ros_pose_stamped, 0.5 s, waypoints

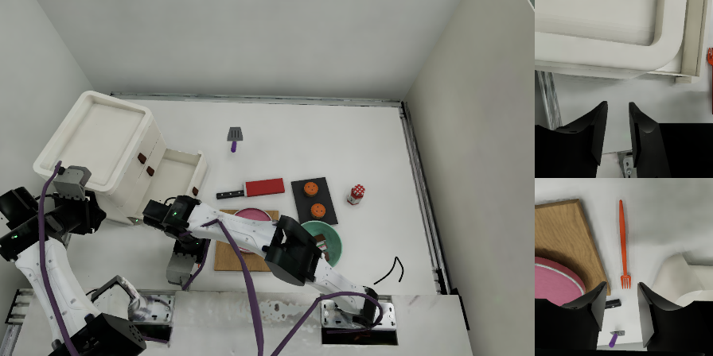R 180 141 86, -4 5 -100, 13 99 5, 35. L 205 389 194, 72 -11 -68, -13 -99 3, 25. Camera -89 -42 963, 47 0 -88, 3 -100 2
right_pose: {position: {x: 0.1797, y: 0.1409, z: 0.0863}, orientation: {x: -0.062, y: -0.998, z: -0.025, w: 0.021}}
right_gripper: {position: 0.0353}
left_pose: {position: {x: 0.2054, y: 0.3892, z: 0.1937}, orientation: {x: 0.915, y: -0.056, z: 0.398, w: 0.038}}
left_gripper: {position: 0.0250}

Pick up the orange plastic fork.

right_pose: {position: {x: 0.1724, y: 0.1457, z: 0.0606}, orientation: {x: -0.034, y: -0.999, z: 0.003, w: -0.003}}
right_gripper: {position: 0.0363}
left_pose: {position: {x: 0.2113, y: 0.3886, z: 0.2065}, orientation: {x: 0.904, y: -0.071, z: 0.420, w: 0.038}}
left_gripper: {position: 0.0256}
